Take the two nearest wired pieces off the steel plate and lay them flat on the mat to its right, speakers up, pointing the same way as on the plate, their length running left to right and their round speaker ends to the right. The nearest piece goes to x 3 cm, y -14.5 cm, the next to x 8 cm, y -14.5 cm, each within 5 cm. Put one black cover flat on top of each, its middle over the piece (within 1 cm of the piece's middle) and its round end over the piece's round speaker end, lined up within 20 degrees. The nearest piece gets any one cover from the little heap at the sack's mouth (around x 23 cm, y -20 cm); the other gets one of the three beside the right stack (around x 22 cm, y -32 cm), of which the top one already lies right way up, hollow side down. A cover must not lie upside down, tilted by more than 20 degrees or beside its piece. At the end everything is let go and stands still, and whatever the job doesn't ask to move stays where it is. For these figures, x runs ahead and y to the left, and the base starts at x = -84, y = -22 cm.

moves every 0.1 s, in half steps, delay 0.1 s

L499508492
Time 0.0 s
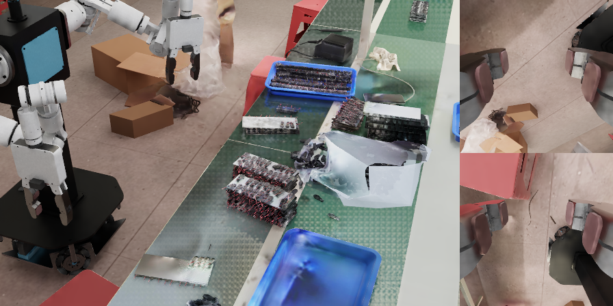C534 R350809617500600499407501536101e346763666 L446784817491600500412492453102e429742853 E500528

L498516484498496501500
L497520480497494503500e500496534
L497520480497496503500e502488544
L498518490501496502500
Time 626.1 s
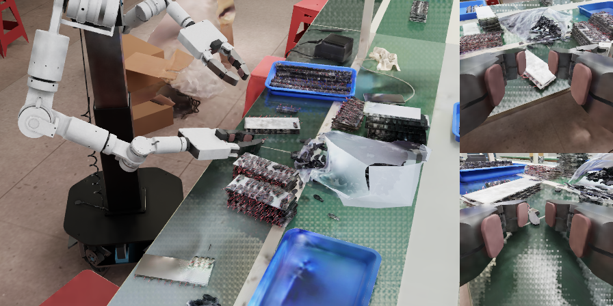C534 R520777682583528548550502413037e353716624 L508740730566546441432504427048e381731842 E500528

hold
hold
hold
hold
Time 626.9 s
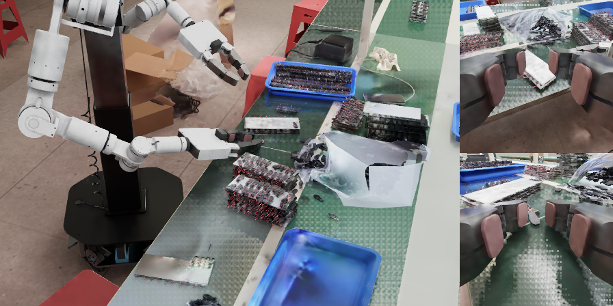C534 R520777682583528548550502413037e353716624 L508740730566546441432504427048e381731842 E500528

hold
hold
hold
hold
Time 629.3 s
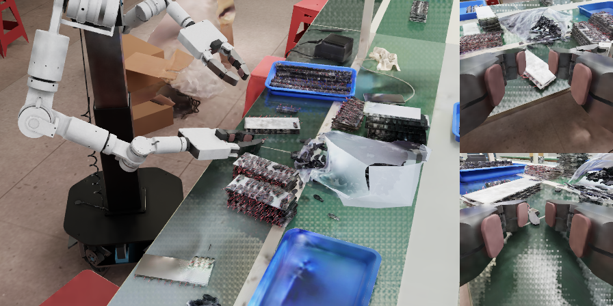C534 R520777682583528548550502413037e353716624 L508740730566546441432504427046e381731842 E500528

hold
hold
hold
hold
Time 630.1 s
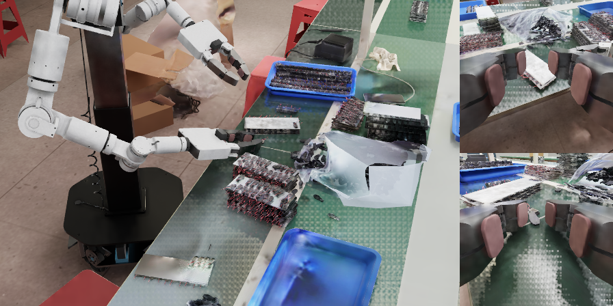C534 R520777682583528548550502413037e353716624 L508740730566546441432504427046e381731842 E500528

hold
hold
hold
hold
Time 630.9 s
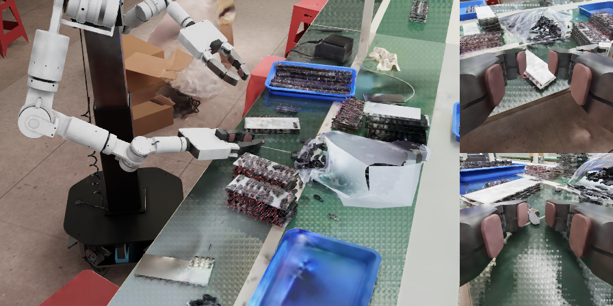C534 R520777682583528548550502413037e353716624 L508740730566546441432504427045e381731842 E500528

R502500502
R504502502
R504500502
R502500502
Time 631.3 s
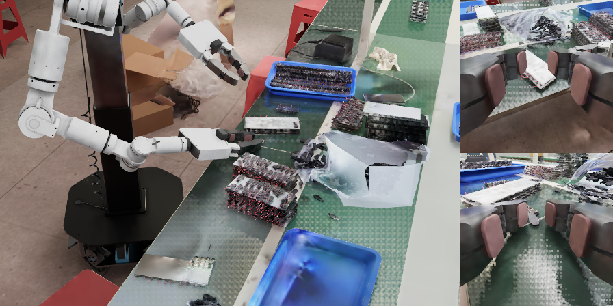C534 R521777682583528548550502413037e353717624 L508740730566546441432504427045e381731842 E500528

R502502502
R500504502
R500504500
hold
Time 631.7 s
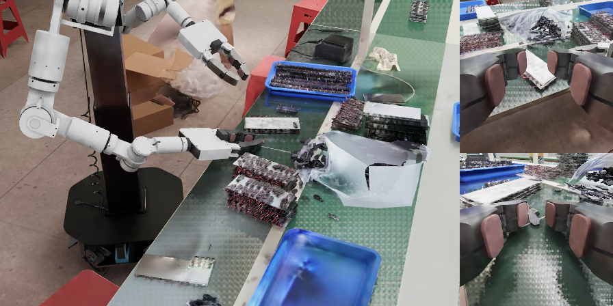C534 R521777682583528548550503413037e354717624 L508740730566546441432504427045e381731842 E500528

hold
hold
hold
hold
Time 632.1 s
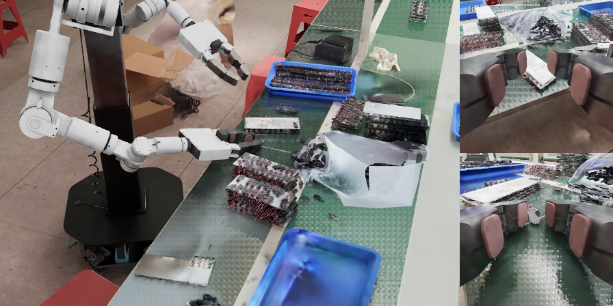C534 R521778682583528548550503413037e354717624 L508740730566546441432504427045e381731842 E500528

hold
hold
hold
hold
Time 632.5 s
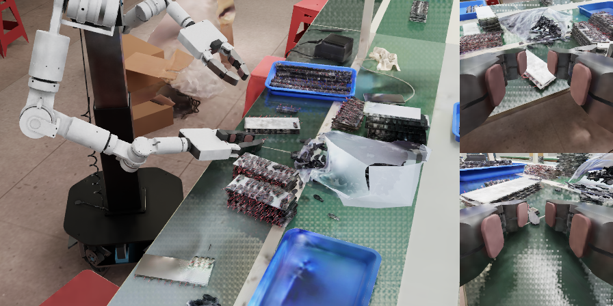C534 R521778682583528548550503413037e354717624 L508740730566546441432504427045e381731842 E500528

hold
hold
hold
hold
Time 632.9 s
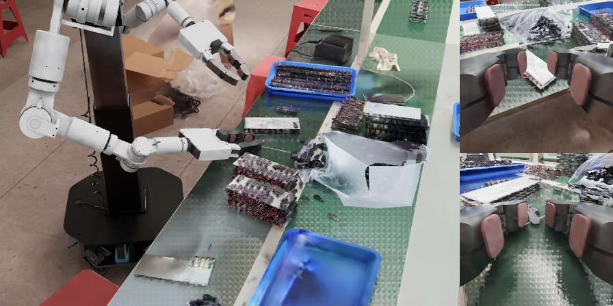C534 R521778682583528548550503413037e354717624 L508740730566546441432504427046e381731842 E500528

hold
hold
hold
hold
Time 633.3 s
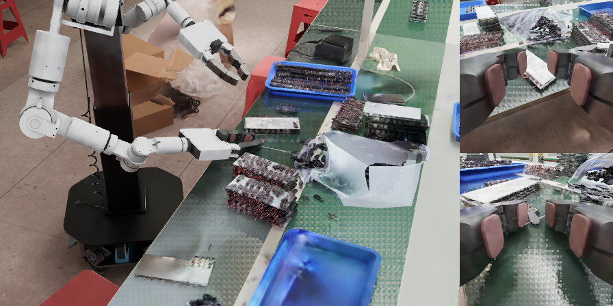C534 R521778682583528548550503413037e354717624 L508740730566546441432504427046e381731842 E500528

hold
hold
hold
hold
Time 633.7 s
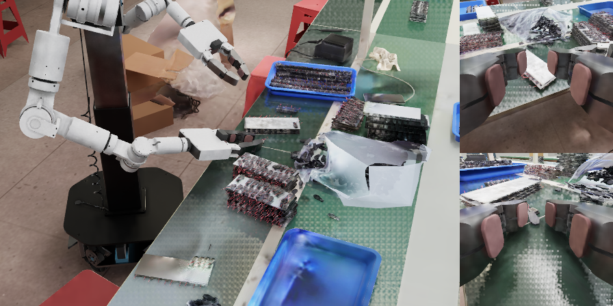C534 R521778682583528548550503413037e354717624 L508740730566546441432504427046e381731842 E500528

hold
hold
hold
hold
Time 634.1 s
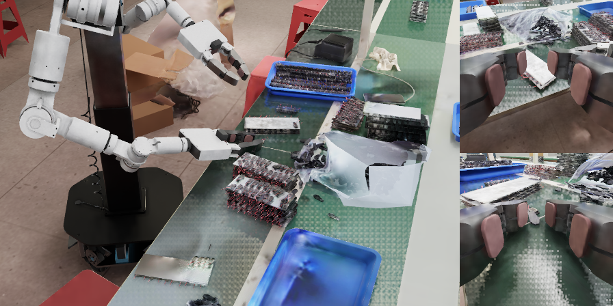C534 R521778682583528548550502413037e354717624 L508740730566546441432504427045e381731842 E500528

hold
hold
hold
hold
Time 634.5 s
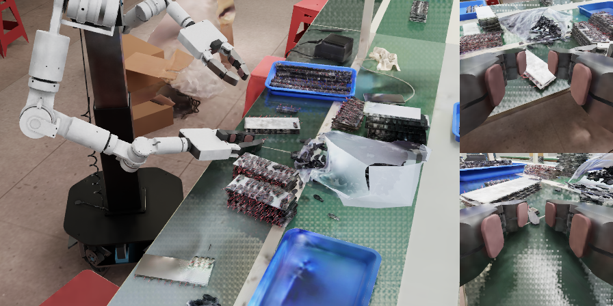C534 R521778682583528548550503413037e354717624 L508740730566546441432504427047e381731842 E500528

hold
hold
hold
hold
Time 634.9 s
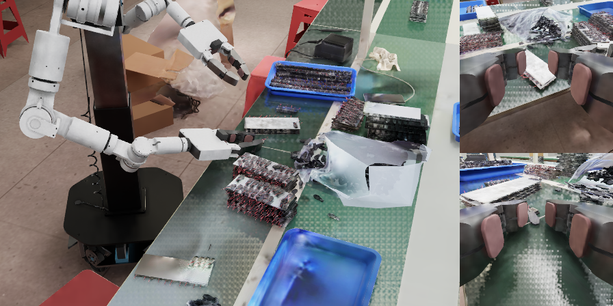C534 R521778682583528548550503413037e354717624 L508740730566546441432504427047e381731842 E500528

hold
hold
hold
hold
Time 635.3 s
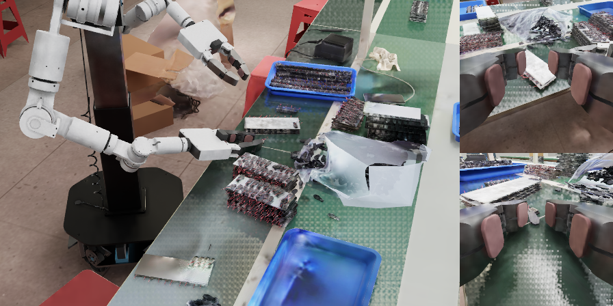C534 R521778682583528548550503413037e354717624 L508740730566546441432504427048e381731842 E500528

hold
hold
hold
hold
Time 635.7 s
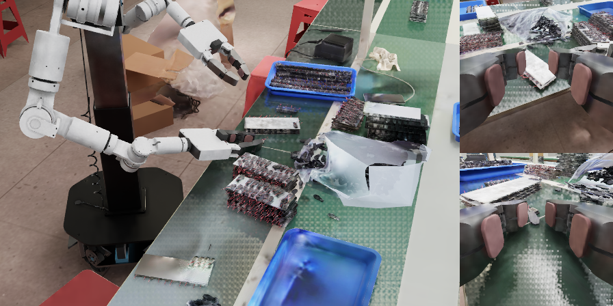C534 R521778682583528548550502413037e354717624 L508740730566546441432504427048e381731842 E500528

hold
hold
hold
hold
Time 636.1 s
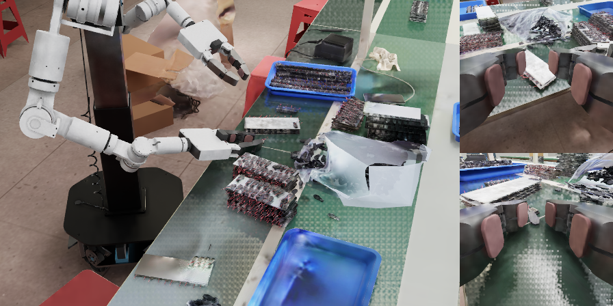C534 R521778682583528548550502413037e354717624 L508740730566546441432504427048e381731842 E500528

hold
hold
hold
hold
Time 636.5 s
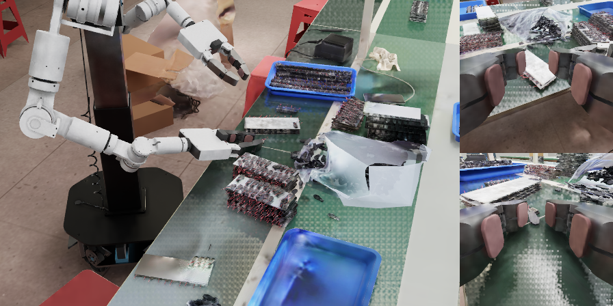C534 R521778682583528548550502413037e354717624 L508740730566546441432504427048e381731842 E500528

hold
hold
hold
hold
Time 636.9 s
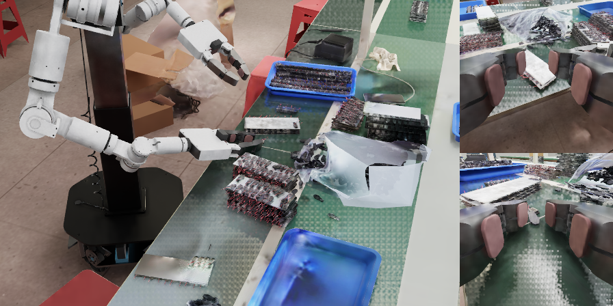C534 R521778682583528548550502413037e354717624 L508740730566546441432504427047e381731842 E500528

hold
hold
hold
hold
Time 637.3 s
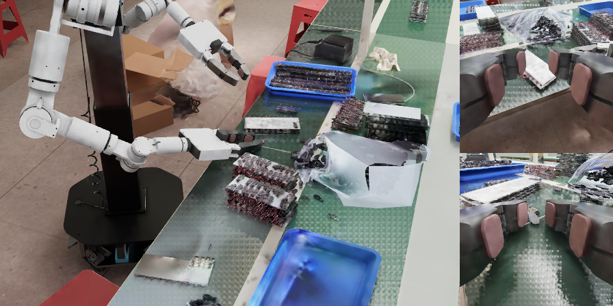C534 R521778682583528548550502413037e354717624 L508740730566546441432504427047e381731842 E500528

hold
hold
hold
hold
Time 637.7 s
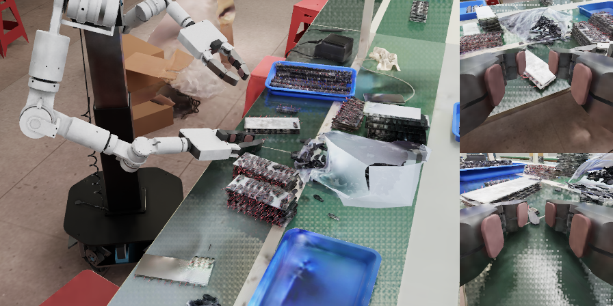C534 R521778682583528548550502413037e354717624 L508740730566546441432504427047e381731842 E500528

hold
hold
hold
hold
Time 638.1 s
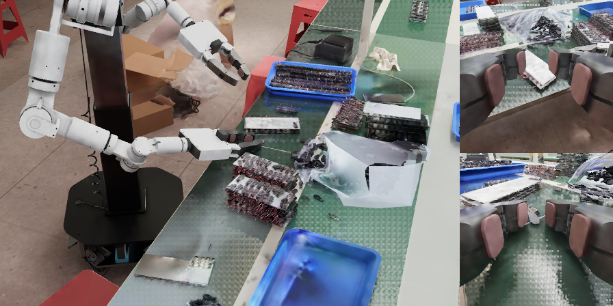C534 R521778682583528548550502413037e354717624 L508740730566546441432504427046e381731842 E500528

hold
hold
hold
hold
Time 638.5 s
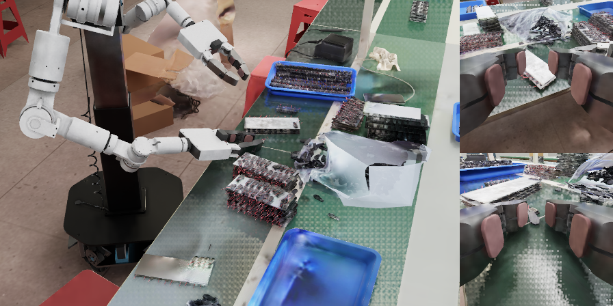C534 R521778682583528548550502413037e354717624 L508740730566546441432504427046e381731842 E500528

hold
hold
hold
hold
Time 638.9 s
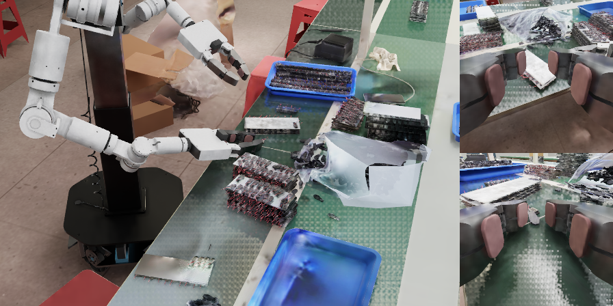C534 R521778682583528548550502413037e354717624 L508740730566546441432504427046e381731842 E500528

hold
hold
hold
hold
